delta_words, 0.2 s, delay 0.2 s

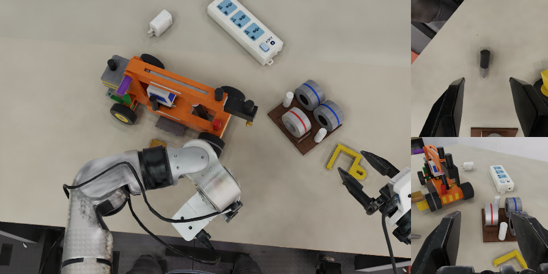R 244 774 212, -60 20 78, 79 0 61, 46. L 26 865 169, 8 99 7, -64 0 77, 42. Camera 935, 0 95 32, 100 0 0

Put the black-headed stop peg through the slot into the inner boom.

R right 0 open 1 L right 3 down 35 away 2 tipaway 0 close 1
